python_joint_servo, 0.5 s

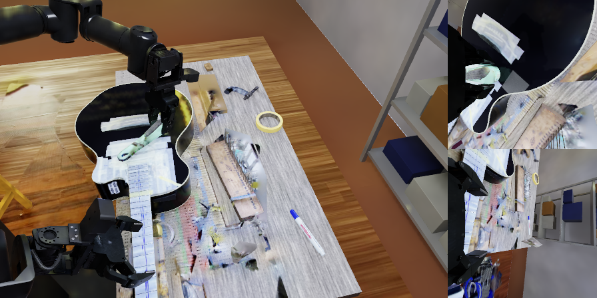R joints 27 -12 -10 -161 -28 78 -8, 362 -224 173, 81 12 -57, 15 -99 0, 107. L joints -60 54 -73 -97 179 11 88, 410 200 131, -23 -19 -95, 62 -79 0, 42. Camera 440 -581 855, 14 66 -74, 98 -21 0
right.servo_j([0.467, -0.214, -0.171, -2.802, -0.484, 1.364, -0.141])
right.gripper.move(0.107)
left.servo_j([-1.048, 0.939, -1.277, -1.693, 3.117, 0.189, 1.541])
left.gripper.move(0.042)

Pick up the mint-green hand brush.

left.servo_j([-1.195, 0.970, -1.244, -1.796, 2.800, 0.238, 1.506])
left.gripper.move(0.000)
